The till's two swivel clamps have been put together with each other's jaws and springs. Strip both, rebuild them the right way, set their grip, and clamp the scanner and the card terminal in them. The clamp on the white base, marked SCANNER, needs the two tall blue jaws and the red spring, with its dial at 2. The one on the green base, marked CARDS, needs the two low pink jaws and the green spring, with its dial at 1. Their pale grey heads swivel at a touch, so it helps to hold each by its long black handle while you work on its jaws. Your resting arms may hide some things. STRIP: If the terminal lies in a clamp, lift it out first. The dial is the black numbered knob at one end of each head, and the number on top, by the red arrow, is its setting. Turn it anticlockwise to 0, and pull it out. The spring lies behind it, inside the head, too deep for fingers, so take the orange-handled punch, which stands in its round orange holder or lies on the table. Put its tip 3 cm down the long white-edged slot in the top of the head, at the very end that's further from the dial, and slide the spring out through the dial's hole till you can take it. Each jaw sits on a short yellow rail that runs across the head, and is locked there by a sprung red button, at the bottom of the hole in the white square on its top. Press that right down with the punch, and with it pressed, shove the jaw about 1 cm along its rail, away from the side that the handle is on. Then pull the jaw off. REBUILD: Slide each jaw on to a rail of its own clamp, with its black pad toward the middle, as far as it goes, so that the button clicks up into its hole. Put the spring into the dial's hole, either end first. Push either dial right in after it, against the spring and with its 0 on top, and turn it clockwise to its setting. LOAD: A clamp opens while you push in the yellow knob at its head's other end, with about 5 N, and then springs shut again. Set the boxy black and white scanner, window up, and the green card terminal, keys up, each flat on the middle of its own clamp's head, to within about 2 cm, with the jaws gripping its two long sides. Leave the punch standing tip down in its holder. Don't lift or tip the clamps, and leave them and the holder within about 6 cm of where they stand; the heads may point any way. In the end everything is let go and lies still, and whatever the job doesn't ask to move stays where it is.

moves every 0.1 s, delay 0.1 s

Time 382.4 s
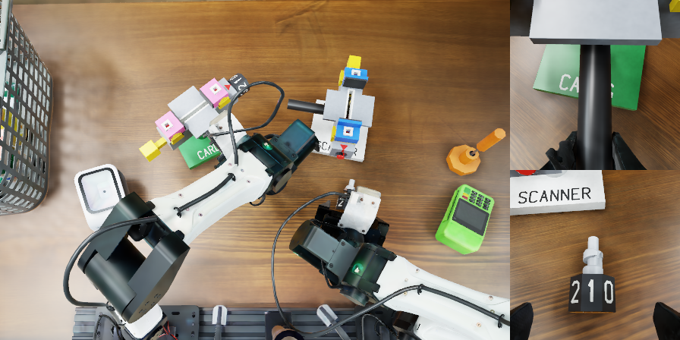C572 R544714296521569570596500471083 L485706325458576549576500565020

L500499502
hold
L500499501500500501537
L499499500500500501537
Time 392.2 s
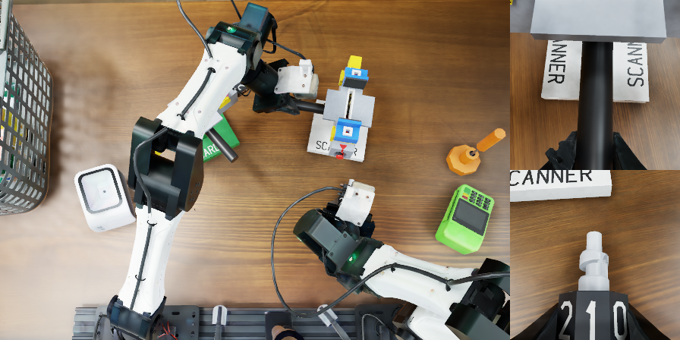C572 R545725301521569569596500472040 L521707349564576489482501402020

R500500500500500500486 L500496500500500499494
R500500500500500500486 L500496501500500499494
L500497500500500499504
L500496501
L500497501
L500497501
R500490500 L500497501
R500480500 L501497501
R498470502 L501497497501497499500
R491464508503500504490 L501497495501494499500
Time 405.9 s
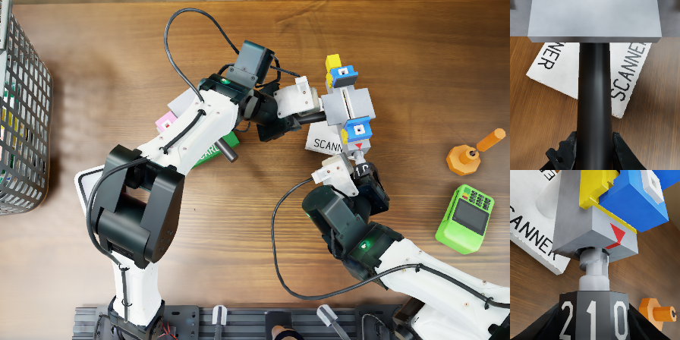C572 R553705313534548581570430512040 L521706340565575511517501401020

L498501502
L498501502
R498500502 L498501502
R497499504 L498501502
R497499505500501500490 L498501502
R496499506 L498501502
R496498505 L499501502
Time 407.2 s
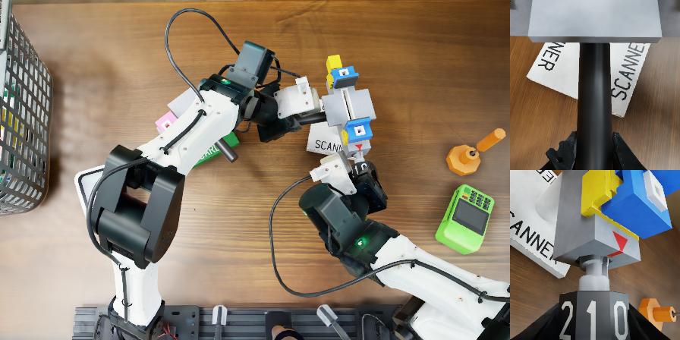C572 R552705314536548580569429512040 L521706340565575511517501401020

R498498502 L499501502
R498498502 L499501502
R498498502 L499501502
R499498502
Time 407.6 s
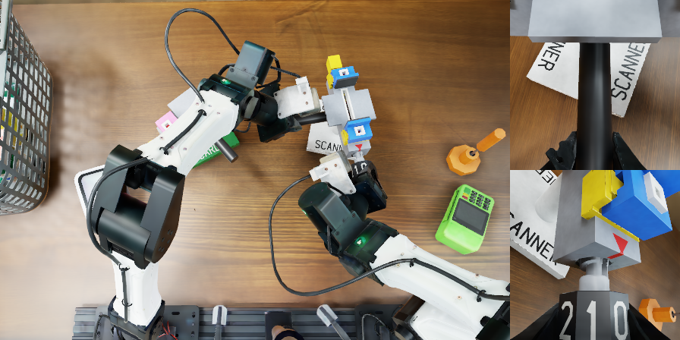C572 R552705314535548580570429512040 L521706340565575511517501401020

R499498501
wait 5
R499499503
R498498506
R498499509
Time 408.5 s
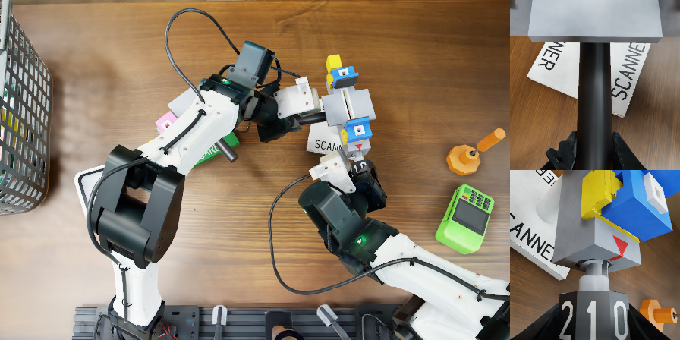C572 R552705315535549580570430512040 L521706340564576512517501401020

R498499511
R498499508
R499499507
R499499508
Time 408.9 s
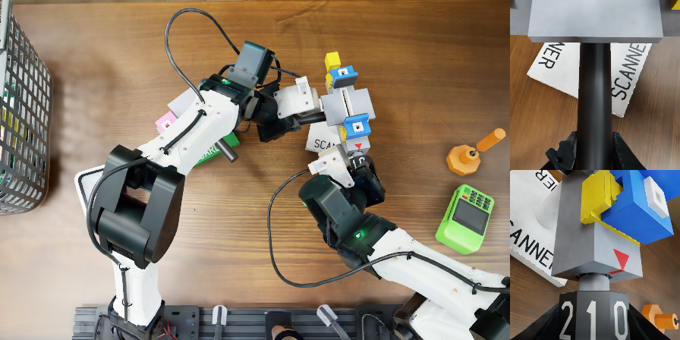C572 R551705317535549580570430513040 L521706340564576512517501402020

R499499508
R499499505
R499499504
R499499503
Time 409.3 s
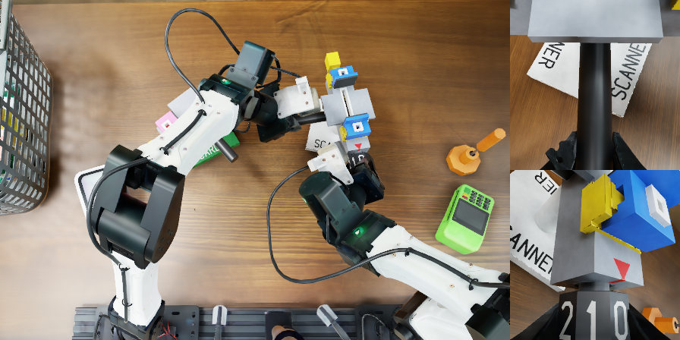C572 R551705318535549580570429513040 L521706340564576512517501402020

R500499503
R500499503
R500499502
hold
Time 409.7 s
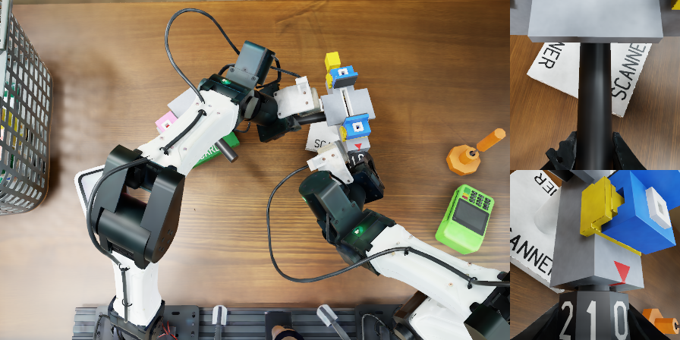C572 R551705319535549580570429513040 L521706340564576512517501402020

hold
hold
hold
hold
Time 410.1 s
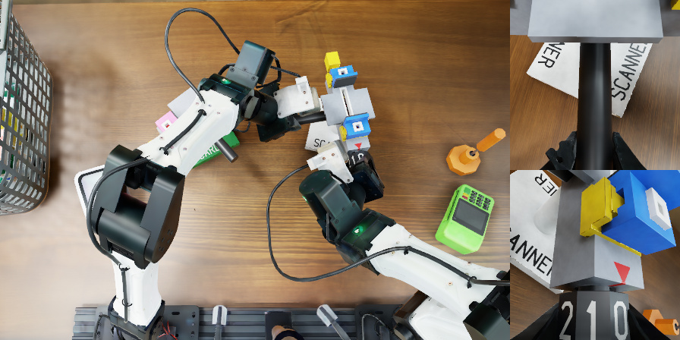C572 R551705319535549580570430513040 L521706340564576512518501402020

R500499500499500505490
R500499500498500509490
R499499500497500517490
R499500498497500523490
R498500498496500526490 L501500498
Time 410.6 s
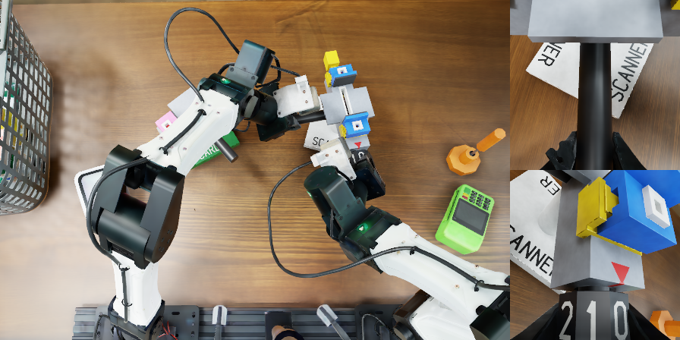C572 R550705320526556578580442515040 L521706341563576513519501402020

R498500497496500527490 L501500498
R498501496496500528490 L501500498
R498501496496500528490 L501500498
R498501495496500528490 L501500498
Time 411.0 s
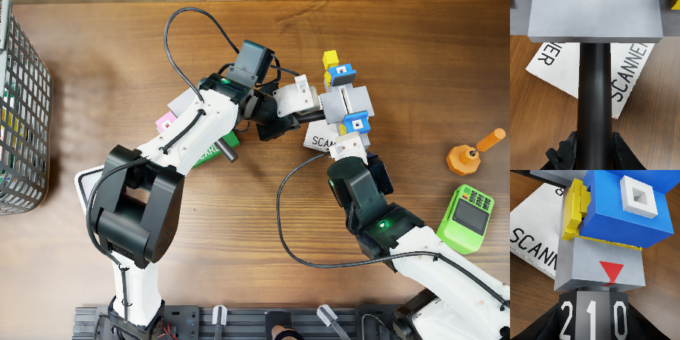C572 R550705320512565575591463517040 L520706341563576513519501402020

R498501495496500528490 L501500498
R497501494496500528490 L501500498
R497501494496500528490 L501500498
R497501494496500529490 L501500498
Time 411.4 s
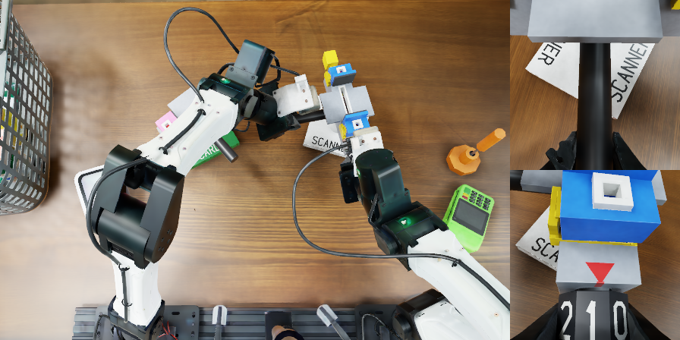C572 R549705320493569572598490518040 L520706341563576513519501402020

R497501494496500529490 L501500498
R497501494496500529490 L501500498
R497500494496500528490 L501500498
R497500494495500528490 L501501498
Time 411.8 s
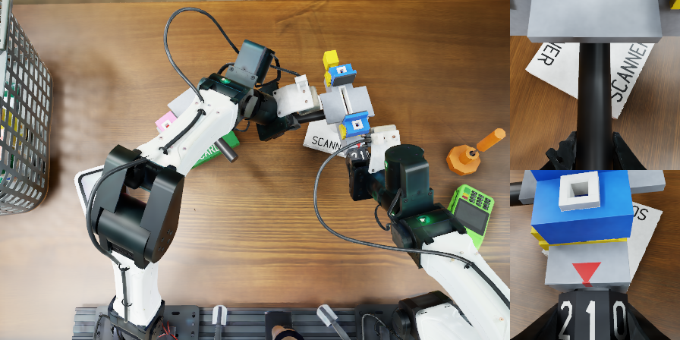C572 R548705320472568568596523517040 L521706341564576513518501402020

R497500494495500528490 L501501498
R496500495495500529490
R495500495495500529490
R496500495495499528490
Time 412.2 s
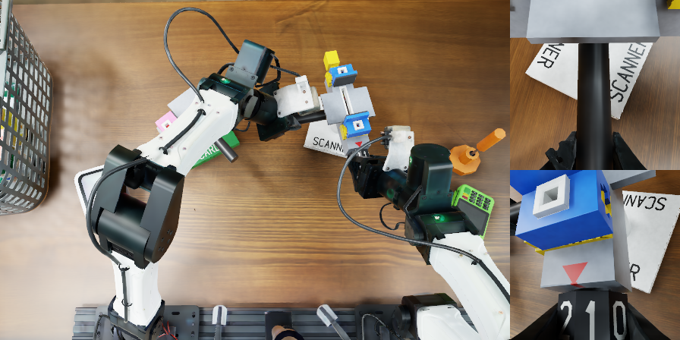C572 R548704320454560566586549515040 L521706340564576512517502401020

R496499494495499528490
R496499494495499524490
R496499494496499520490
R497499494497499514490
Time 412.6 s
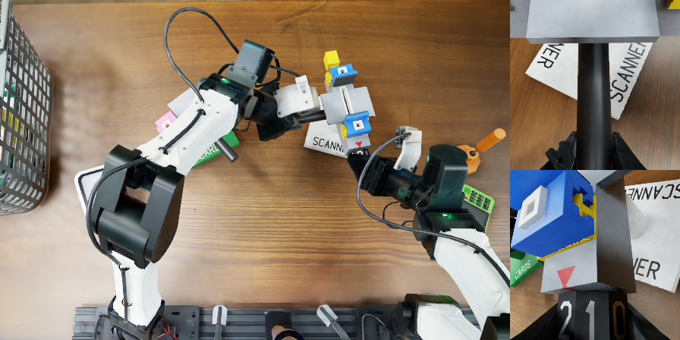C572 R547704320443551564573567512040 L521706341564576512517502401020

R497500494498499509490
R498500494499499505490
R498500494500498504490
R498500494501498503490
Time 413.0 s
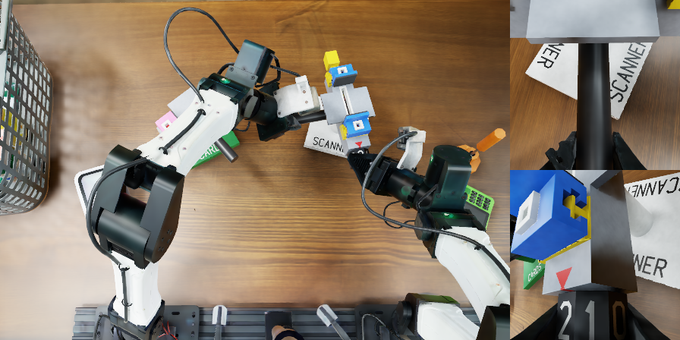C572 R547704320441550563571569511040 L521706341564576512517502401020

R498500494501498503490
R498500494500498503490
R498500495
R498500496
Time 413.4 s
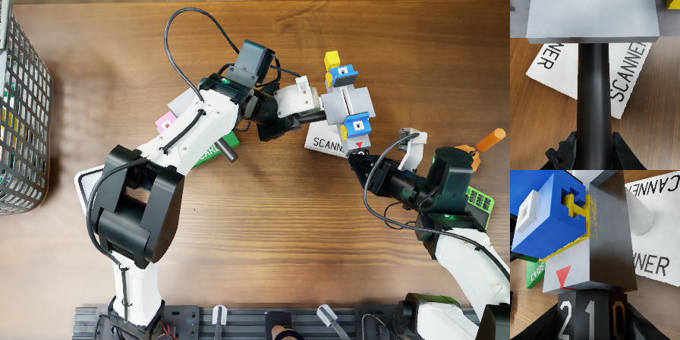C572 R547704319440549563569571511040 L521706340564576512517502401020

R498500497
R498500497
R498500498
R498500498
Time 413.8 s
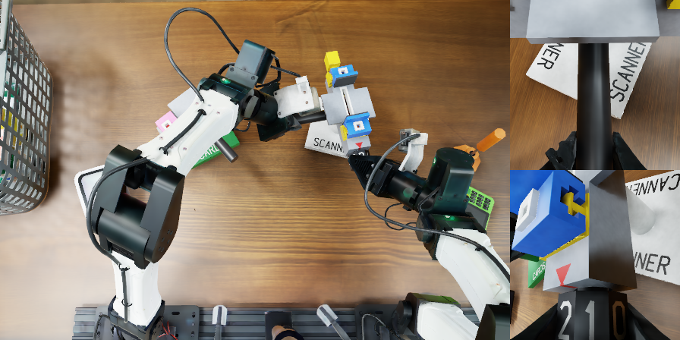C572 R547704319440548563569572511040 L521706340564576512516502401020

R498500499
hold
hold
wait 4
R499500499500500500524
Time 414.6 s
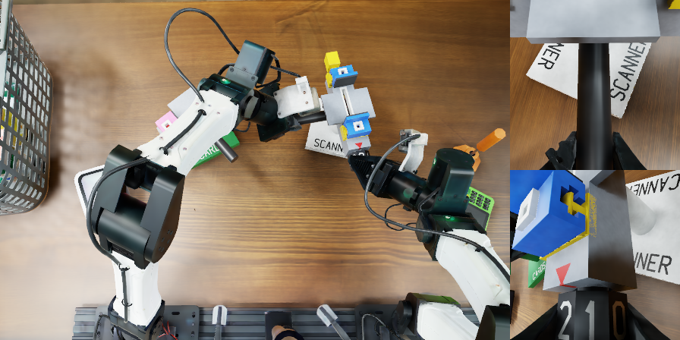C572 R547703319440548563569572511040 L521706340564576512517501401020

R499500499500500500524
R499503498499500500516
R499510496495500500500
R499510496495500500500
